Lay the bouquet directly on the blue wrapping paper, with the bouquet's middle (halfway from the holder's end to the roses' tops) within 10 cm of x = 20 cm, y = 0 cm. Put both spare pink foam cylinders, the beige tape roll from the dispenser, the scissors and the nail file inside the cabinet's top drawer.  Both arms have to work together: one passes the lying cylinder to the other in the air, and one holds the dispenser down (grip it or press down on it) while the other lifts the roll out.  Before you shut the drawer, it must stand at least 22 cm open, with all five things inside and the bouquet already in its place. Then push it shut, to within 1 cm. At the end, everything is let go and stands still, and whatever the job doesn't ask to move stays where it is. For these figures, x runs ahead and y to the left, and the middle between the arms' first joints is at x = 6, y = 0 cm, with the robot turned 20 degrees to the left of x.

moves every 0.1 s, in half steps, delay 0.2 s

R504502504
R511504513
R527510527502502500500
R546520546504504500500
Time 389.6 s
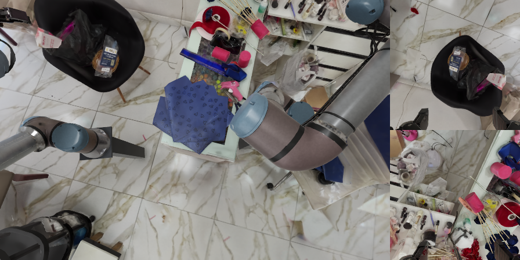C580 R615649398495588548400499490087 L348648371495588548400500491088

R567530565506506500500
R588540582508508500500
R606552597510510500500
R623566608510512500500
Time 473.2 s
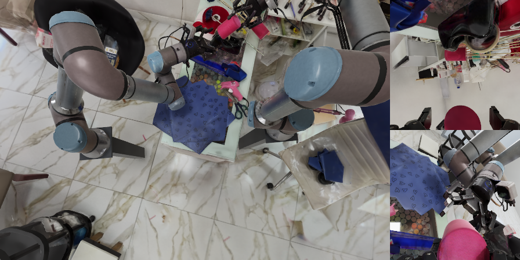C580 R537684396428564473431438537056 L525697391586516549453484587081

R506494502
R506494502
R506494502
R506494502
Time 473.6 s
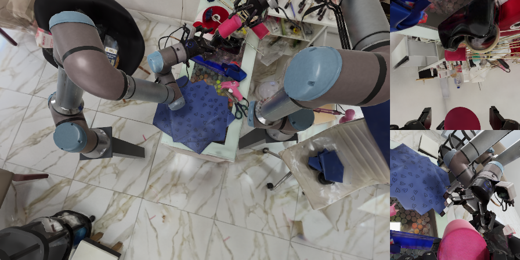C580 R538683396428564473431438537056 L525697391586516549453484587081

R506494502
R506494504
R506494502
R506496502
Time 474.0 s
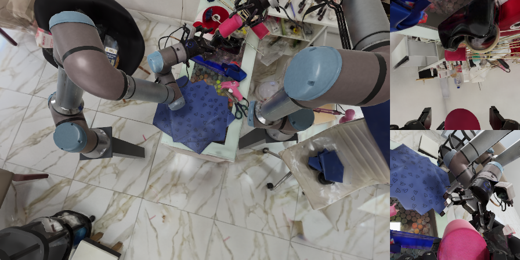C580 R538682396428564473431438537056 L525697391586516549453484587081

R504498502
R504498502
hold
hold
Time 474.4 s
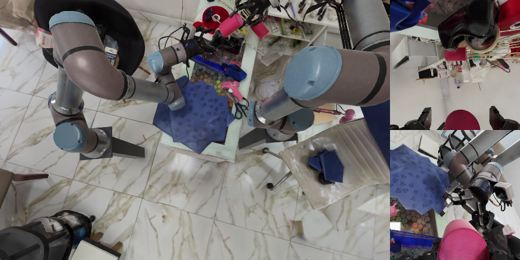C580 R539681397428564474431438537056 L525697391586516549453484587081

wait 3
R508504506502500498490
R531512521506498496490
R566526547516494493490
R615542575527490489490
R665558600535486486490
R721574619543482480490
R686560595535486482490
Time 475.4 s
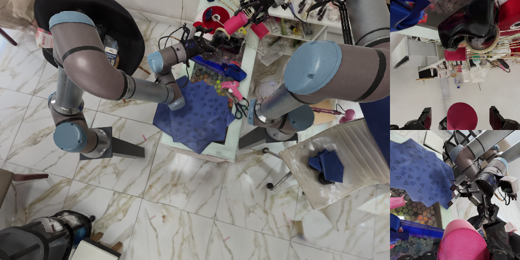C580 R549685403431568477428437530056 L525697391586516549453484587081

R726570599537482478490
R768578595537478474490
R721564572531482477490
R769574569531476471490
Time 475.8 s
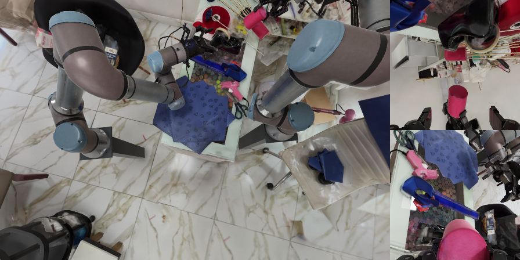C580 R574693416438577484421440515056 L525697391586516549453484587081

R702554544523482479490
R756566538523478473490
R697550523517482479490
R756562514519478473490
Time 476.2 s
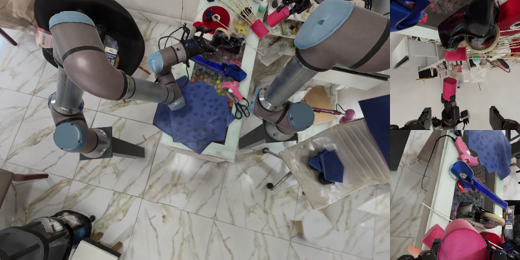C580 R607702424449585489414449499056 L525697391586516549453484587081

R696548507513482481490
R753558492513478475490
R796566472511474471490
R746554472509478474490
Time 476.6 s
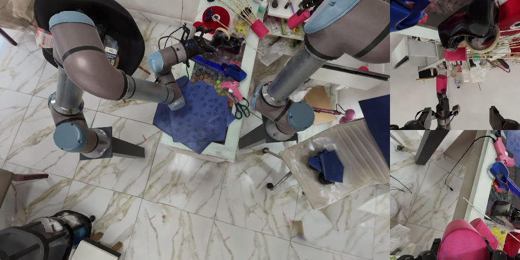C580 R631708425457590491410457490056 L525697391586516549453484587081

R771556451507476472490
R696540457503482480490
R717544440501480480490
R724544426499478480490
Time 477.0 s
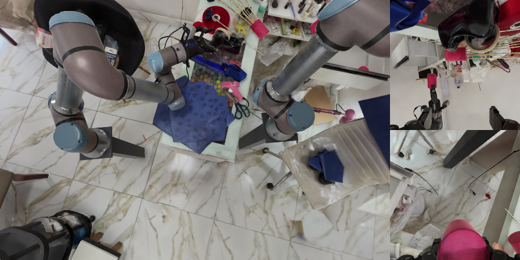C580 R666715421470595491408469479056 L525697391586516549453484587081

R726544415497478480490
R706540416497480482490
R659530429497486486490
R604520451496490490490
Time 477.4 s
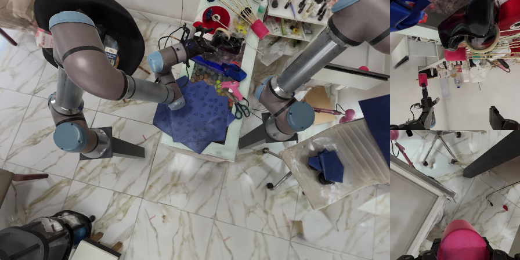C580 R689720413478597488407475472056 L525697391586516549453484587081

R559512471498494494490
R531508485
R514504493
R506502496
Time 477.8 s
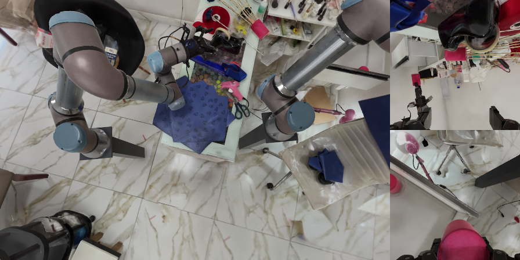C580 R701722407482597486408478468056 L525697391586516549453484587081

hold
hold
hold
hold
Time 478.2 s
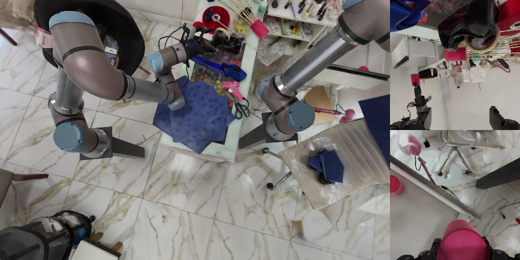C580 R702722406483598486408479468056 L525697391586516549453484587081

hold
R516514505
R559548517506496496490
R623600530510490492490
R690656539517484487490
R667638532515486489490
R699678525517482485490
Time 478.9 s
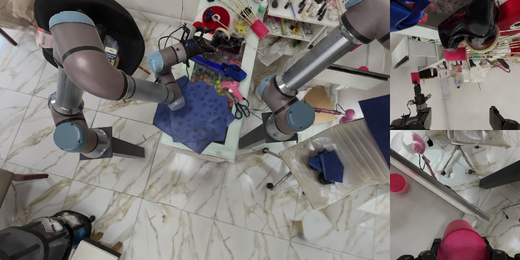C580 R711730409485598488408481465056 L525697391586516549453484587081

R712706514517480481490
R672670508515484485490
R674686498515482483490
R657678489513482483490
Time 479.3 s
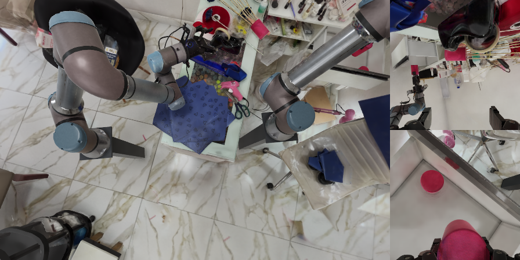C580 R735752412492599494410490457056 L525697391586516549453484587081

R631654486511484486490
R593612488506490490490
R556568493504494494490
R530536495
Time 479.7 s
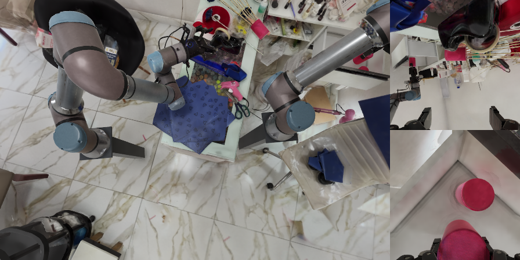C580 R752772411498600499413498451056 L525697391586516549453484587081

R514516499
R508508500
R504502500
hold
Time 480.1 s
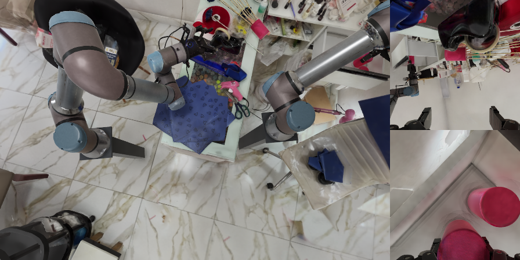C580 R756776410499600500414499450056 L525697391586516549453484587081

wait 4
R500508500
R500516500
R500524500
R500530500
R500524500
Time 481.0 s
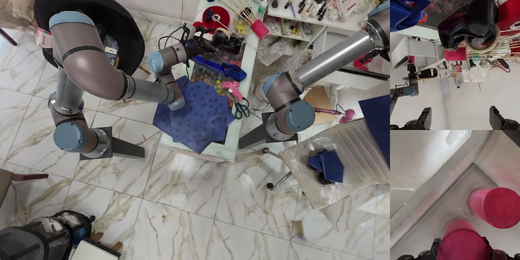C580 R756777410499600500414500450056 L525697391586516549453484587081

R500516500
R500510500500500500514
R500506500500500500514
R500504500500500500514
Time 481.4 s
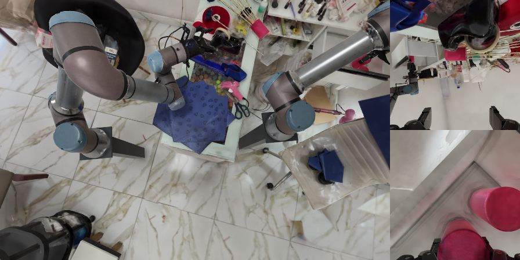C580 R756780410499600500414500450056 L525697391586516549453484587081

R500502500500500500514
R500500500500500500514
hold
hold
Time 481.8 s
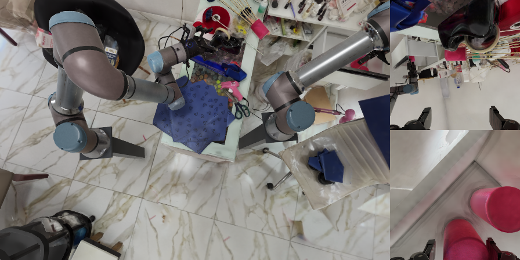C580 R756780410499600500414500450070 L525697391586516549453484587081

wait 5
R500486500
R500474500
R500462500
R500454502
R500452500
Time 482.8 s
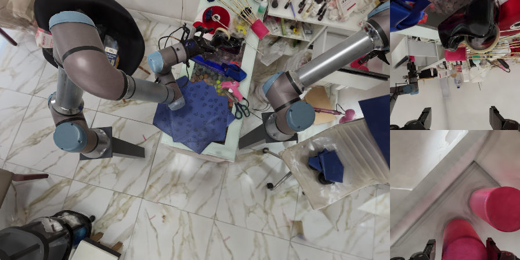C580 R756779410499600500414499450070 L525697391586516549453484587081

R500450500
R500448502
R500448502
R500448502
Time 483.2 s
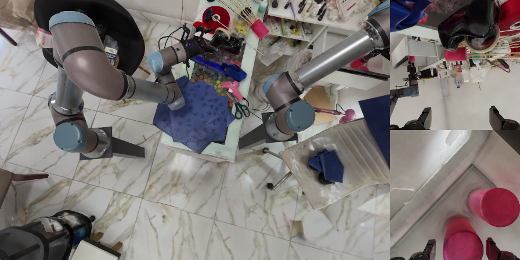C580 R756773410499600500414499450070 L525697391586516549453484587081

R500448502
R500460502
R500472502
R500484502
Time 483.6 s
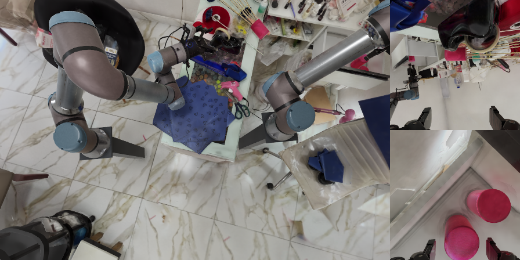C580 R756767410499600500414499450070 L525697391586516549453484587081

R500490500
R500496500
hold
hold
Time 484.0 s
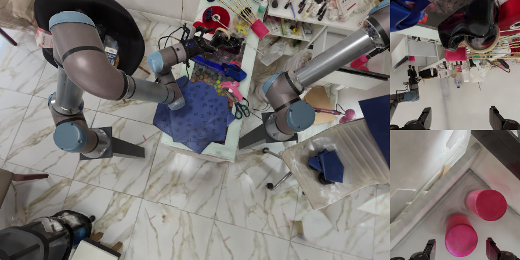C580 R756765410499600500414500450070 L525697391586516549453484587081

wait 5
L504502502498498500500
L518514511492494504500
L537530520482488507500
L559548529471480511500
L576566536463472514500
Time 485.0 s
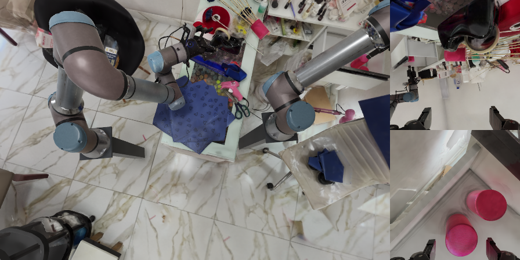C580 R756765410500600500414500450070 L527698393584519550451486586081

L590580538457464518500
L596586539453456520500
L598588535455450522500
L593584528457446522500
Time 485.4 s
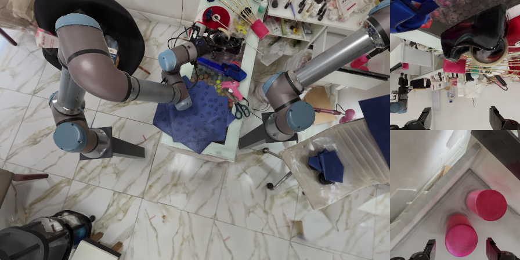C580 R756765410499600500414500450070 L536706397577531556442495582081

L585576522463446522500
L575564514471446521500
L564550507477450519500
L552536500485454517500
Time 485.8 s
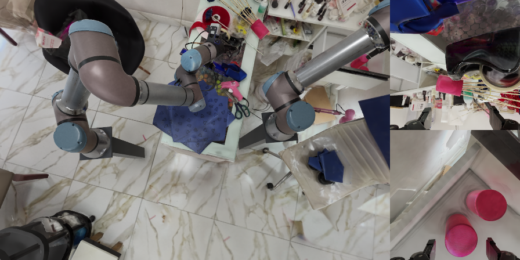C580 R756765410499600500414500450070 L547716400560549564426503567081

L540524498491462514500
L528516495496472510500
L518510497498482506500
L510506496498490504500
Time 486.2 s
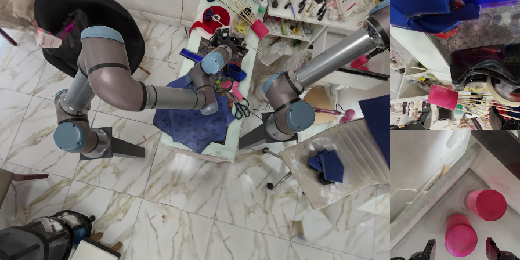C580 R756765410499600500414499450070 L553720401544556570415501552081

L506504498
L504502498
L502502498
L502502500
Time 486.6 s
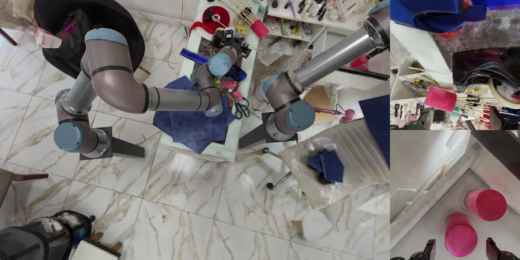C580 R756765410499600500414499450070 L554720401540557572412500548081

hold
hold
hold
hold
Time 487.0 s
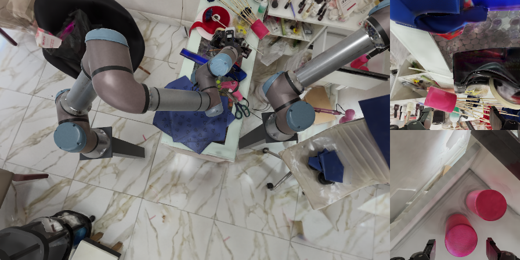C580 R756765410500600500414500450070 L554720400539558572412500548081

R482484509498498498500
R433448529498494498500
R355398553496490498500
R262350573494482496500
R289370560494484498500
R229350551494480496500
R292392532496486496500
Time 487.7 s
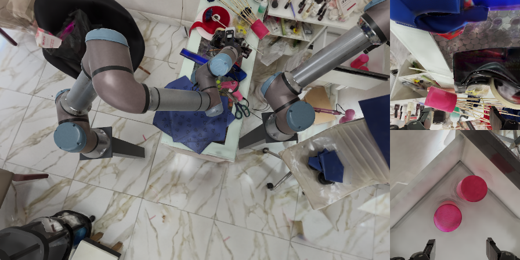C580 R738752416501600499416500446070 L554720400540558572412500548081

R239376518494482496500
R299410509496486496500
R250398490494484496500
R310426487496488496500
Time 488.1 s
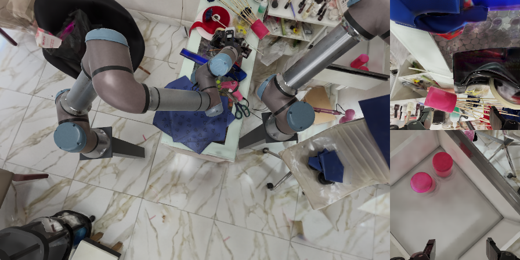C580 R707736420503600496420500440070 L554720400540558572412500548081

R279424470496484496500
R282432458496484496500
R308444455496486496500
R360462463498490498500
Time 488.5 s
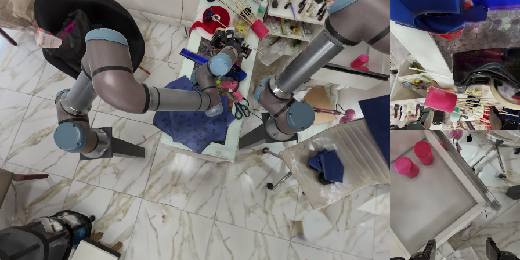C580 R685727418505600495423501436070 L554720400540558572412500548081

R413480474498494498500
R453490486
R474498493
R486500497
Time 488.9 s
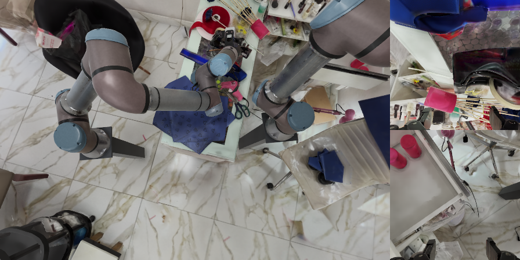C580 R670722414506600495426501433070 L554720401539558572412500548081

R490500498
R494502500
hold
hold
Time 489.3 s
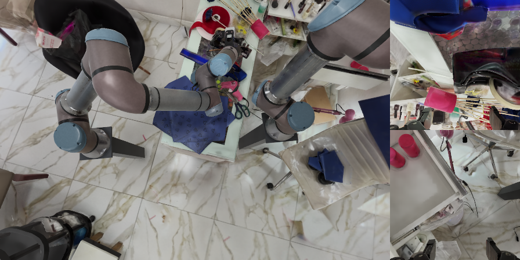C580 R668722414507600495426501432070 L554720401539558572412500548081

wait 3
R492500506
R463498524500496500500
R418494550498494500500
R360490578496488500500
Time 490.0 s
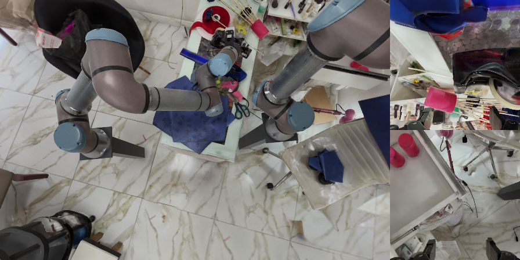C580 R666722415507600494427501432070 L554720401539558572412500548081

R299488599494484500500
R239484608494480500500
R282488584494484500500
R244486576494482498500
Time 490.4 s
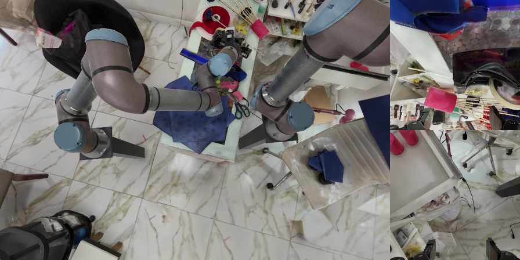C580 R645721426507599493431500428070 L554720401539558572412500548081

R207484558494480496500
R260486541494484498500
R219484525494482496500
R291488512496486496500
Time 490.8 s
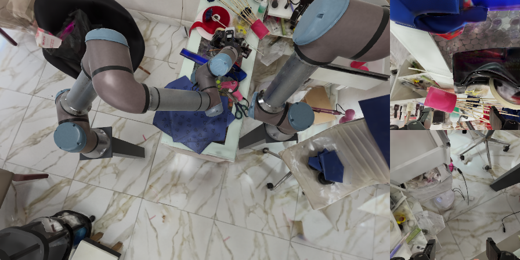C580 R617720433508599491436498423070 L554720401539558572412500548081

R248486494496484494500
R215486473496482492500
R265488473496484494500
R246486452496482492500
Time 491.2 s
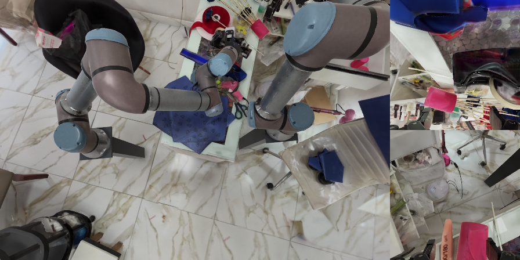C580 R583718434512599490442498419070 L554720401539558572412500548081

R249486434496482492500
R302490443498486494500
R309490433498486494500
R335490432500488494500
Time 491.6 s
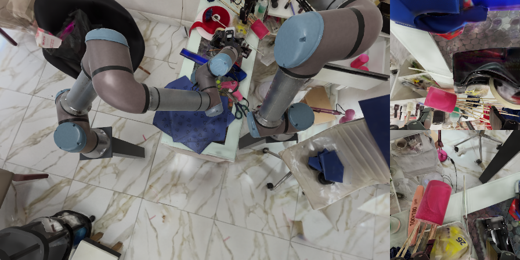C580 R557717429515598489447499415070 L554720401540558572412500548081

R369492442500490496500
R408494458500494496500
R445496473
R471498487
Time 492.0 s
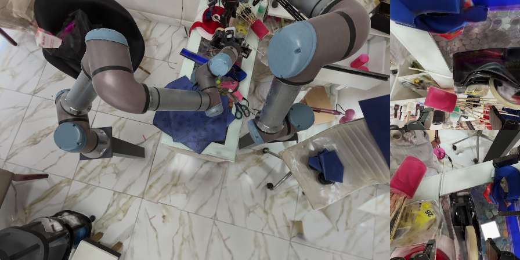C580 R539716421518598490451500413070 L554720401540558572412500548081

R486498493
R494498498
hold
hold
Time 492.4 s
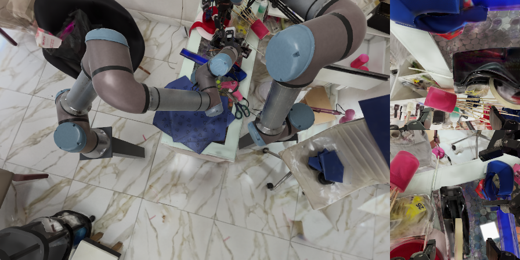C580 R535716419518598490452500412070 L554720401540558572412500548081

hold
hold
R502512502500502500470 L506504508500494500460
R500524502500502500470 L509508516500488500460
R500536502500504500470 L513514525500482500460
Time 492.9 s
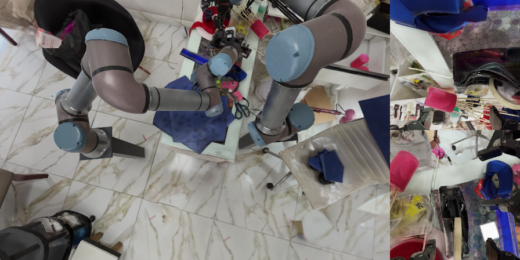C580 R535716419518598490452500412070 L554720401539557572412500548081

R500546502 L515522531500478502490
R500538500500504500481 L511518527500480502460
R500536500 L513522529500486502460
R500532500 L513524529500490502460
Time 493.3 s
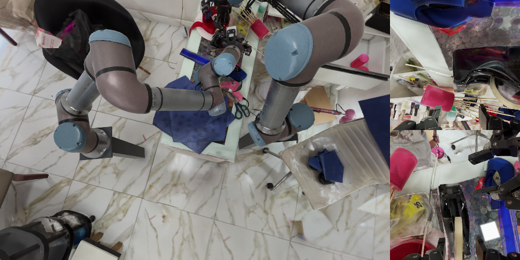C580 R535719420518598490451500413040 L556721404534557574409500542040

R502532500 L513528531500494500460
R502530500 L510528533500496500466
R502530500 L510528533500496500480
R502528500 L511526531500498500494
